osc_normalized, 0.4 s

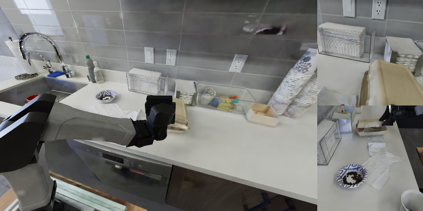R 435 -262 111, 96 23 -12, 24 -97 5, 74. Camera 22 -369 482, 76 22 -61, 30 -95 3

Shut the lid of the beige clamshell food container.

[-0.012, 0.030, 0.034, 0.032, 0.019, 0.012, -1.00]
